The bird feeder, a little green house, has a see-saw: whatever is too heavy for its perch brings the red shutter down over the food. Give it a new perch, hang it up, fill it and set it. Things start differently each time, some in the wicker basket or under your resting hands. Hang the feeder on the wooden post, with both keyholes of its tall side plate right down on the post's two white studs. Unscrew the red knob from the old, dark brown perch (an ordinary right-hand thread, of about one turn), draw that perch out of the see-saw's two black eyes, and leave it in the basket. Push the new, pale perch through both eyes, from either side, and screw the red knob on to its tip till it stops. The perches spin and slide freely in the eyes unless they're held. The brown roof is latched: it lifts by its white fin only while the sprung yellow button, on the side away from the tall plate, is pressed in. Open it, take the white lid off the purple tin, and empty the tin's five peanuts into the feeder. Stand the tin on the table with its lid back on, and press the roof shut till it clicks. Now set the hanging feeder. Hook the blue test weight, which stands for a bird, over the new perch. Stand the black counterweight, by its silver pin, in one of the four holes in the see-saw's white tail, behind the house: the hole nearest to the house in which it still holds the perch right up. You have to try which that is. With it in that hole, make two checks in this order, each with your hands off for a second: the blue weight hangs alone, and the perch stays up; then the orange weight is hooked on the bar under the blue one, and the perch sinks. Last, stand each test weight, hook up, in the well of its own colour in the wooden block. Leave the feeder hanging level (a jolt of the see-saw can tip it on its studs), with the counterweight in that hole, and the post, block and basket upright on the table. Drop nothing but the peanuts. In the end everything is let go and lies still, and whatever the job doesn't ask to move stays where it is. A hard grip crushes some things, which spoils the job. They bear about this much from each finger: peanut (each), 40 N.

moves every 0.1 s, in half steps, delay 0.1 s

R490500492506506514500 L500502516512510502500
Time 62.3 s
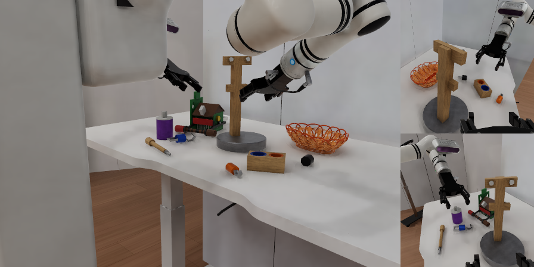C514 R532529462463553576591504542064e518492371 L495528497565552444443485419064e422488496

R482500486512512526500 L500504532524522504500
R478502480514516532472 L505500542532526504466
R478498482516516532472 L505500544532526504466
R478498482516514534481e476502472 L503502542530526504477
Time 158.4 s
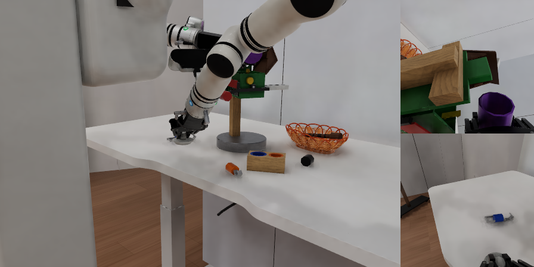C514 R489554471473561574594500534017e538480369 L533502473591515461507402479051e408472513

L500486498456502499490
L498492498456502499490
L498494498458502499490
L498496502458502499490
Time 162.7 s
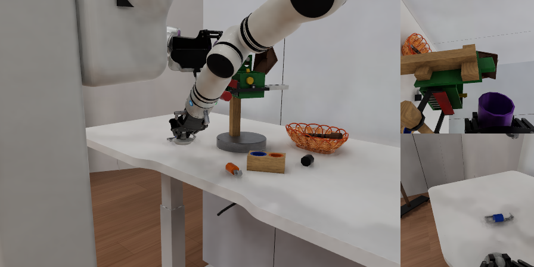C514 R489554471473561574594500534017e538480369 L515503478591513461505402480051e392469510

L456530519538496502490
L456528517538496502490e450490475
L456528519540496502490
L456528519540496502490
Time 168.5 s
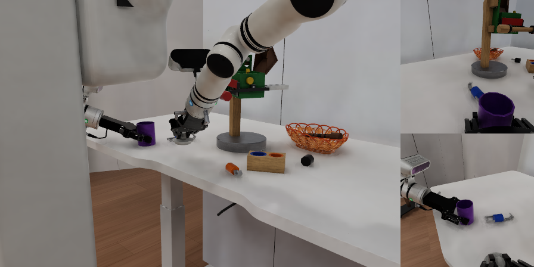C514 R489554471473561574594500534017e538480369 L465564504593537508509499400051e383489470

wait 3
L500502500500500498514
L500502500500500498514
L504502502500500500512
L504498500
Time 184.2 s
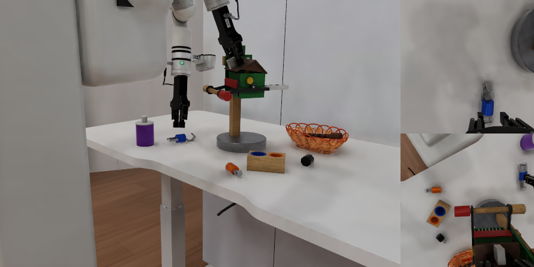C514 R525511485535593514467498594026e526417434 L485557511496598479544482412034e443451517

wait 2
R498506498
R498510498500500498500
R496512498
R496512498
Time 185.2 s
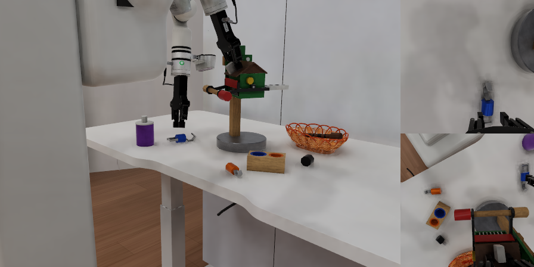C514 R524513485536592514467499594025e526418435 L485557511496598479544482412034e443452517

R500498500
R498496500
R498498500
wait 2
R496486498 L500512496
R492476498 L500524494
R492476498 L498534492498500502500
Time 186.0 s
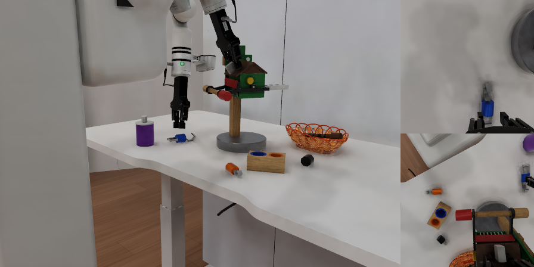C514 R523512484536592514467499594025e526417435 L485559511496598479544482412034e444452516

R494482498 L498534492
R496486498 L498530488
R496488500 L498524490
R496490500 L498520496
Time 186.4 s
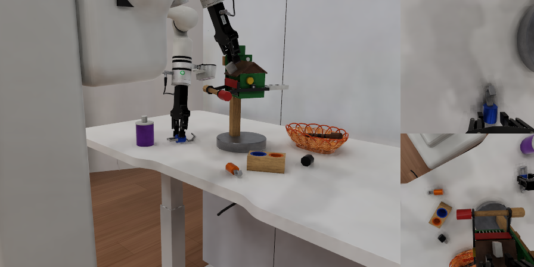C514 R522509484536592514467499594025e525415434 L485564510495597478544482412034e446457514

R496492502 L500514496
R496492500 L500508498500500500466
R496490500 L498504500500500500466
R496488500 L498502502500500500476
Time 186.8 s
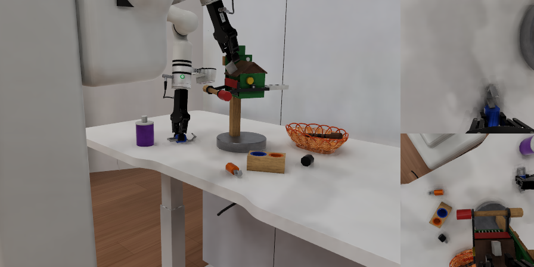C514 R522508483536592514467499594025e525415434 L485567509495597478544482412025e446458513

R496486500 L498502502500500500476
R496486500 L498502502500500500476
R496492500
R498496500
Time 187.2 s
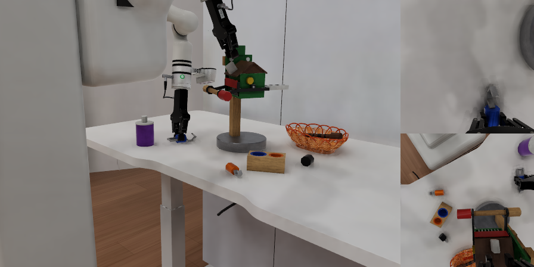C514 R521506483536592514467499594025e526413433 L485567509495597477544482412025e446458513

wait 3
R520480490498494500500 L498492502
R540460480496488502500 L498480502
R554454475496488502500 L500474502
R552476473492482504500 L500468504
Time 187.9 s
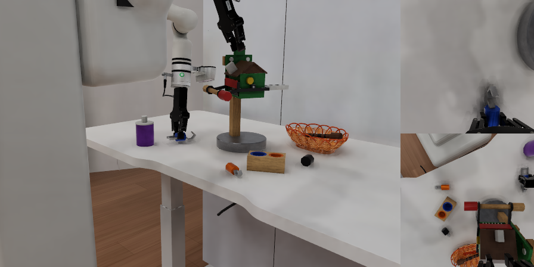C514 R527499480534593514460501591025e531410429 L484564509495597477544482412025e444456515

R552496471486476506500 L502462504
R552516471482474508500 L512470494508502484490
R546524475482474508500 L524480480514502468490
R542532475482474506500 L518488476514504464490
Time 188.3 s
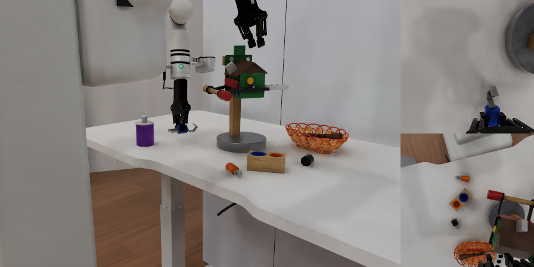C514 R537501475528596509441509580025e539411422 L487559505506598481541481411025e438451519

R540534478482472506500 L518488486516502464490
R540538478482472506500 L522488478516502462490e430504515
R540538478482474506500 L522486476518504462490e428528505
R536544480486480506500e520540492 L518490476518504464490
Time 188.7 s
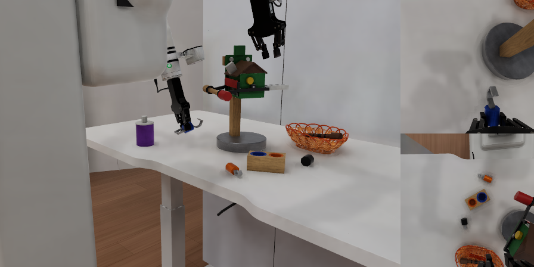C514 R545508471523597503424516563025e544417420 L492557500531595493536481409025e424451522

R532546480490486504500e520542490 L520490474516506464490
R528552482496492504500 L522490470516506464490
R524552488502496502500 L518490466516504464490
R524556488 L516492464514502464490e401602423
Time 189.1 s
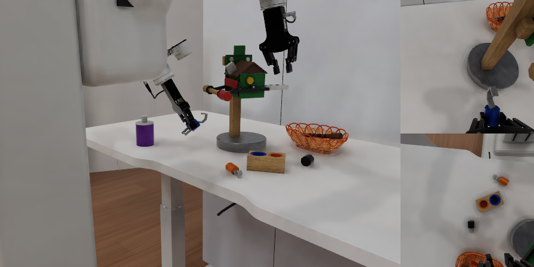C514 R550516468520598501420516557025e547423418 L496554496552585501528484406025e410462518

R522556488504500500500 L516492464514500464490e389612383
R522556488 L514494462512498464490
R522556488504500502500 L513492458510498464490
R522558490504500502500 L512494460504494464490
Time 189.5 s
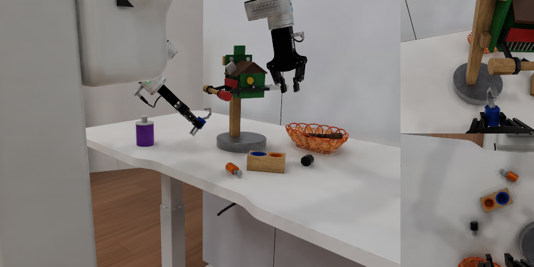C514 R555528466520598504419514557025e550430414 L500552489575566509520491402025e389483489

R522558488504500500500 L516490460506496464490
R520556490504500500500 L520486466510498462490
R522556488504500500500 L522486470512498462490
R522558490504500500500e508546478 L524484470512500462490
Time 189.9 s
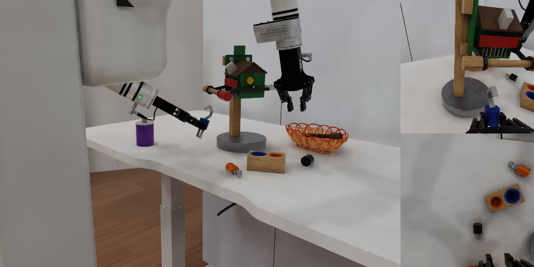C514 R559539464519598507419512557025e552436410 L503551482589544513518494402025e384490464

R522558488504500500500e506548476 L526478470514502460490
R516552490504500502500 L526478474514502464490
R516544492504500502500 L526480478512502470490
R514536494 L526476482510502474490e544520517
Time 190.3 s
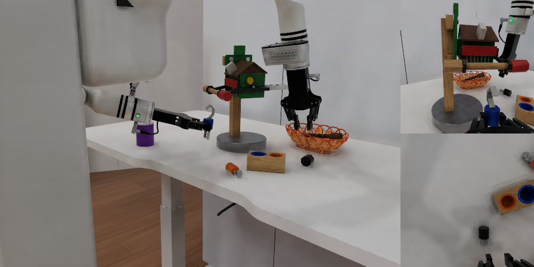C514 R563549462519598510419510557025e553443407 L507549476597521515516499401025e389492459

R508522494 L516482492504500484490e526512526
R504516496502500500500 L510488502500500492490
R508518496 L504494502
R508520494
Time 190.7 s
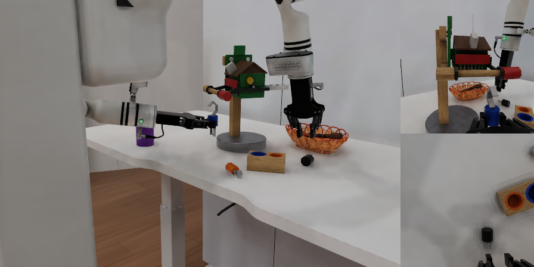C514 R565553461519598511419509558025e553447406 L509547475598514515515500401025e393494462

R506516496 L502496500
R504514494e500518488 L502496500e500500524
R504514494502500500500e500518488 Le500500530
R504512496 L500498506
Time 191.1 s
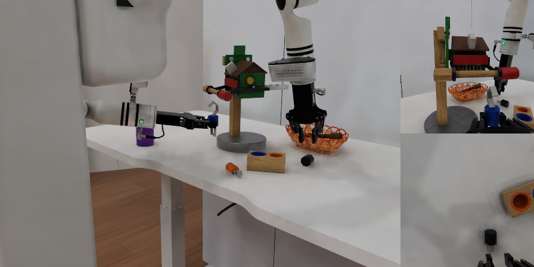C514 R566556461519598512419509558025e553449405 L509547475598514515515500401025e394494463

R504512498
R506510496
R502506496
R502504498
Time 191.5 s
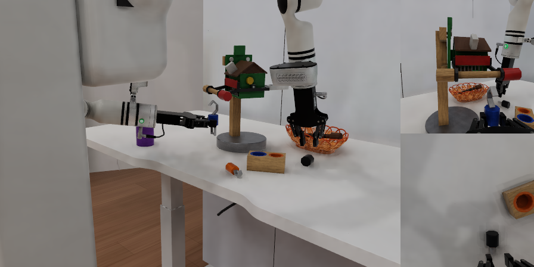C514 R566557461519597512419508558025e553450404 L509547475598514515515500401025e394494465

hold
hold
hold
hold
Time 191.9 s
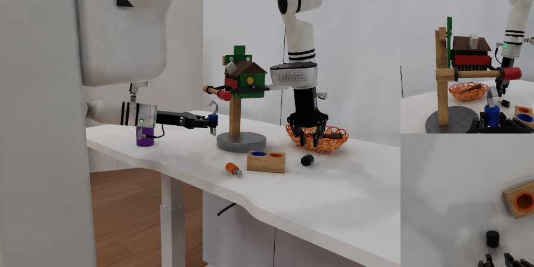C514 R566557461519597512419508558025e553450404 L509546475598514515515500401025e394494466

L518496508500502502490
L536490518498504502490
L544472521
L544462517
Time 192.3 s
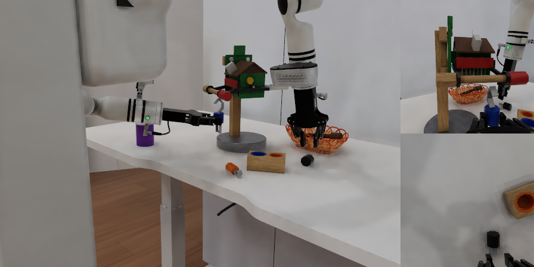C514 R566557460519597512419508558025e553450404 L514545477598515514514499401025e395494467

L522458506
L496460498e474490506
L480484496e472488506
L478502498
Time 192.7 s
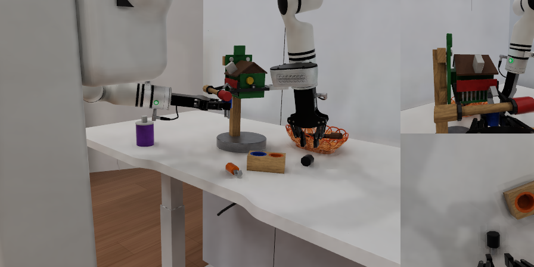C514 R566557460519597512419508558025e553450404 L517535478598514513513500401025e392493469

L480508498
L486502498
L488504498
L490504496
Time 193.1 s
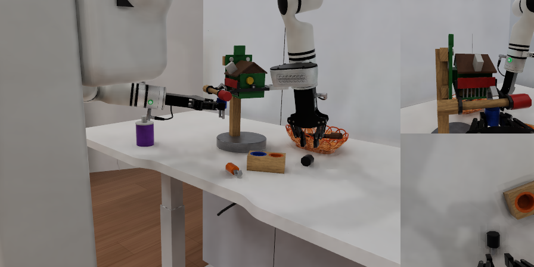C514 R566557460519597512419508558025e553450404 L514536478598514513513499401025e390492469

L488506496
L488506496
L490508500
L494506500
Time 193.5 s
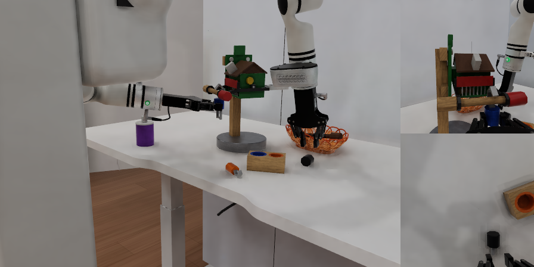C514 R566557460519597512419508558025e553450404 L513536477598514513513500401025e389492469

L496504500
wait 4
L500510500
L500518500500502500490
L506524500
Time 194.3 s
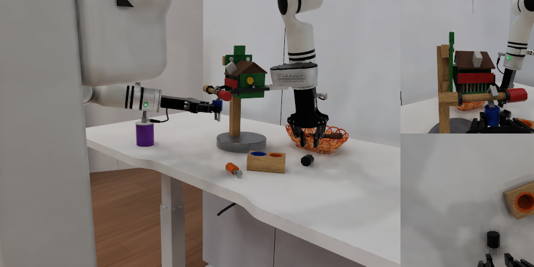C514 R566557460519597512419508558025e553450404 L512539477598515513513499401025e390492469

L510522500
L510520500
L508510498
L508508498
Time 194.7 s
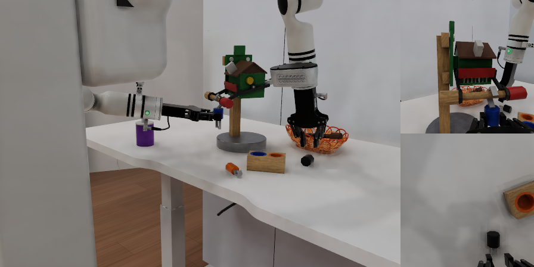C514 R566557460519597512419508558025e553450404 L513543478598515513513499401025e393494470

L508510500
L508510500
L508510500
L508510502
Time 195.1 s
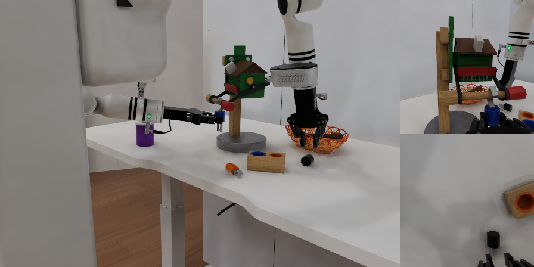C514 R566557460519597512419508558025e553450404 L514545478598515513513499401025e396494471

L508510502
L508508500
L506504500
Le506500512
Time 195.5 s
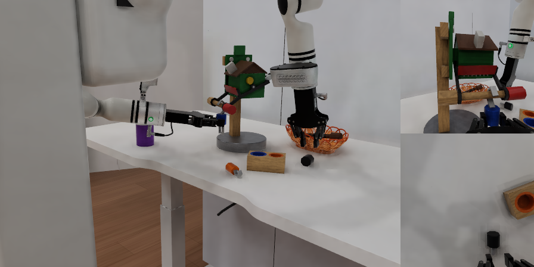C514 R566557460519597512419508558025e553450404 L515547478598515513513499401025e398495471

Le504500512
hold
hold
hold
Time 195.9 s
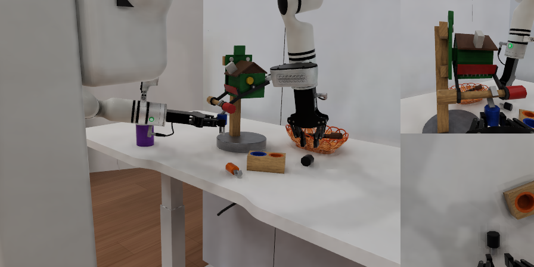C514 R566557460519597512419508558025e553450404 L515547478598514512513499401025e398495472

hold
hold
hold
hold
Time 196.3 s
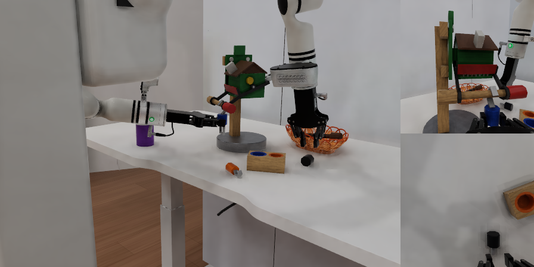C514 R566557460519597512419508558025e552451404 L515547478598514512513499401025e398495472

hold
R502512502500504500500 L498500500500500500514
R504524504502506500500 L498500500500500500512
R504540506 L500500500500500500510
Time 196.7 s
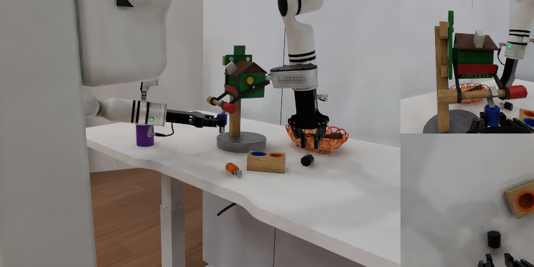C514 R567560461519597512420508560025e551453405 L515547478598514512513499401034e398495472

R506546504
R504542504
R502524502
R498508502500502500475 L488500498
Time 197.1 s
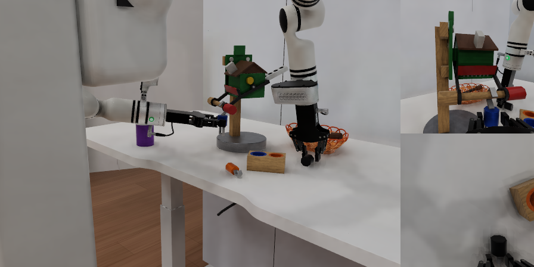C514 R568567462519597512420508560025e549457407 L515547478598514512513499401035e398495473

R498500502500502500475 L480498496
R500498502500500500486 L476498498
R500498502500500500493 L480498498
R500498502500500500493 L484500500
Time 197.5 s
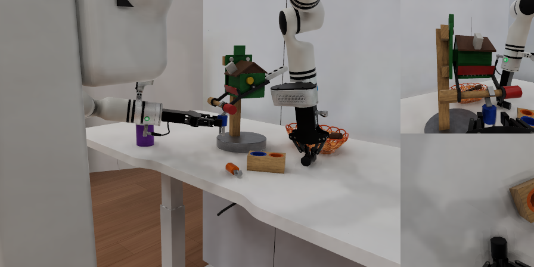C514 R568568462519597512421508560008e548458407 L511546477598514512513499401035e395494472

R500498502500500500493 L486500500
L488498498
L488498498
L488498498e494496508
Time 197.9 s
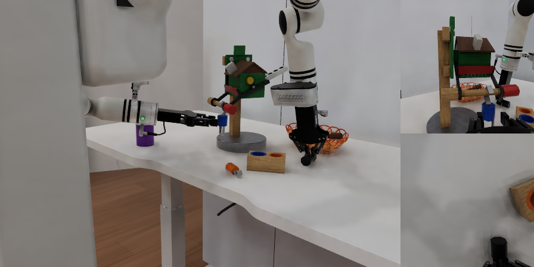C514 R568567462519597512421508560008e548458407 L509546477598514512512499401035e394493473

L490500500
L496500502
hold
hold
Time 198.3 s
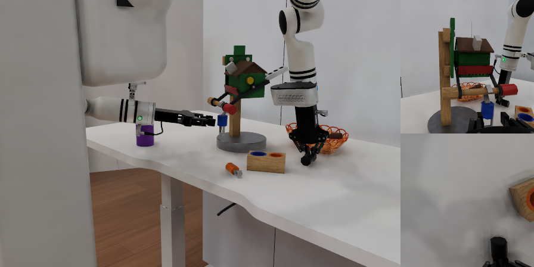C514 R568567462519597512421508560008e549457407 L508546477598515512513500401035e392492475

hold
R500486500 L492470494496512496500
R500472500 L484442488492524494500
R504472500 L482448494496522496500
R504472498 L484450492496522496500
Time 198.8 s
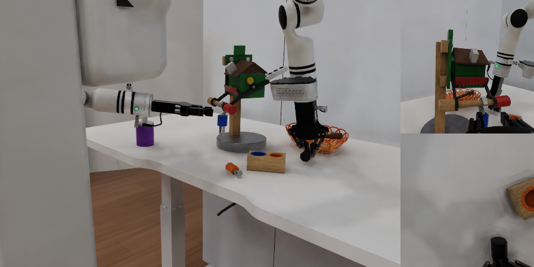C514 R568563462519597512421508560008e550455407 L506537475599511501501495400035e389488483

R500468498 L488438484492526494500
R502470502 L492446490496520496500
R500476502500508506493 L508450490500512498500e488478524
R494478502502518512493 L522444486498510498500
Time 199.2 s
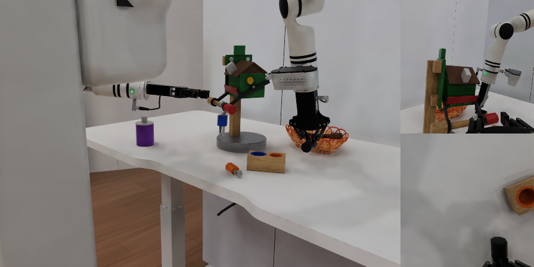C514 R567558462518598512422507562008e552452406 L506526472599508487488491401035e387482493

R494476504502522516493 L528436486498508496500
R498484502500512510493 L516466492
R498484502500512508493 L520464492498502498500
R494482502502516512493 L528452490498504498500
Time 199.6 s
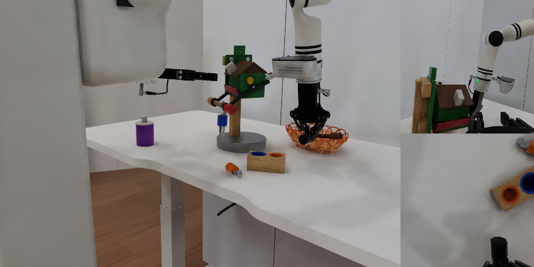C514 R566555462511599511429500570008e552450406 L510517470598507483484489402035e386480495

R494478504502520514493 L538434486498504496500
R498484502502514510493 L524460492
R494482502502516510493 L528460492500504500500
R494478502502520514493 L536452494500504500500
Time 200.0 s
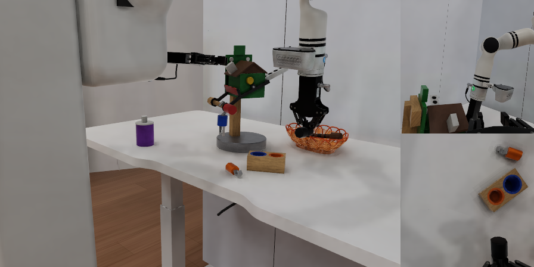C514 R565551463504599512438493578008e552449406 L516507468598506481482489402035e388480497

R494478502500520516493 L542440493498506498500
R492472506502526518493 L542460501498506514500
R488466508502530522493 L546472509500508528500
R488464506502532522493 L544484509500510534500
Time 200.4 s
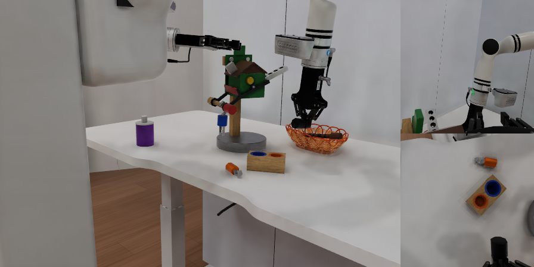C514 R563545464492599513454485588008e553448406 L525498470596514477479486403035e394480501

R488464506502532522493 L542494511500510536500
R488464506504530524493 L540492510500510536500
R490464506504532524493 L540488510502512536500
R488464506502532524493 L540490514504512538500
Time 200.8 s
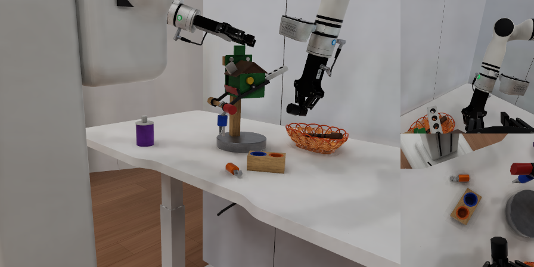C514 R560539466481597517475478594008e553446405 L532497472589535472478480405035e407475509

R488466504502532524493 L542488517504510536500
R490464506502532522493 L542484513502510536500
R490464504502532524493 L542484511502510536500
R490466504502530524493e506510482 L526484504502508520500
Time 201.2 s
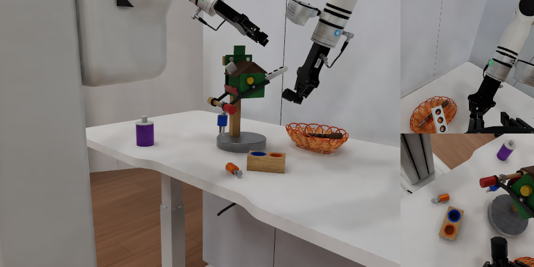C514 R557531467469592526504474597008e554446403 L541496477572561467478474406035e428457520

R490466504502532524493e506512476 L508488494500504506500
R488466504502532522493
R490466502502530522493
R490464504504530524493
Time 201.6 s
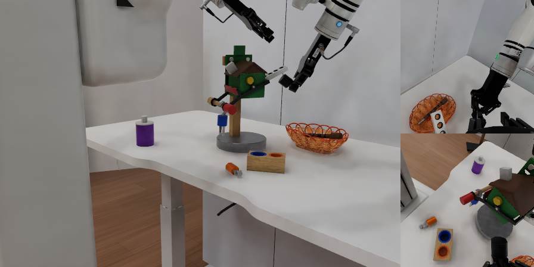C514 R555524468462586534527476593008e556447398 L543494476570563465477474406035e435452520

R490466504504532524493
R490466504504532522493
R492466506502532522493
R498480502502518514493
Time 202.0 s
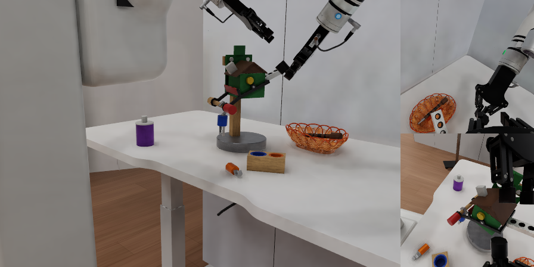C514 R553517470457578545551480584008e557448391 L542494476570563465477474406035e435452520

R498482502502514512493
R496480502502520514493
R496476504502520514493
R500488500502512508493
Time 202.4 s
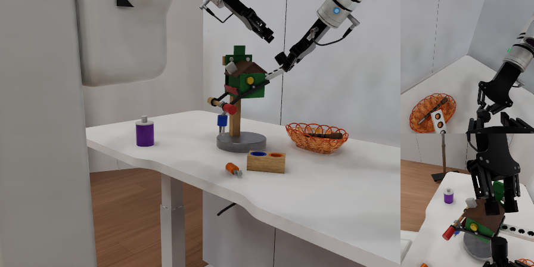C514 R551512471455573552565486575008e558448385 L542494476570563465477474406035e435452520

R498490502502508506493
R498490500500510506493
R498488502500510506493
R500490502502510506493e498512484
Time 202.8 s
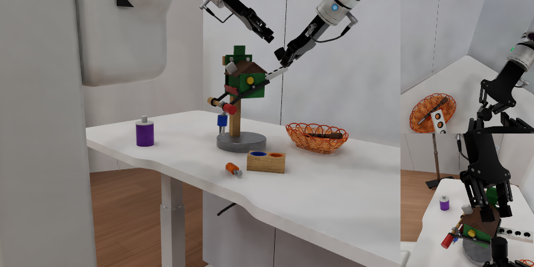C514 R551510471456571555570489571008e558449382 L542494476570563465477474406035e435452520

R500490502502510508493e496514484
R498492500500510508493
R496494498500508506493
R500496500
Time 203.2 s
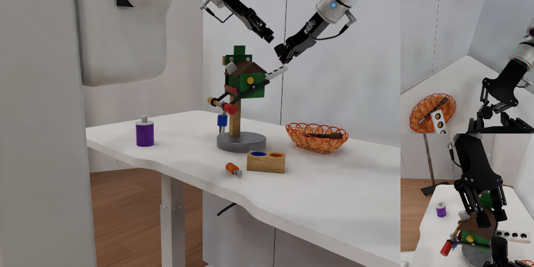C514 R550508472456568558574491566008e557451380 L542494476570563465477474406035e435452520

hold
hold
hold
L510508498502500500500
L520516494504498502500
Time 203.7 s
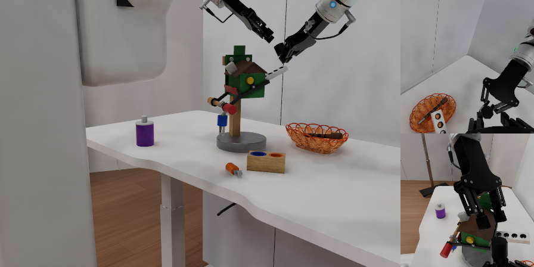C514 R550508472456568559575492566008e557451379 L543495477570563466478474406035e436452520

L522518486
L520514484
L516514490
L512512492
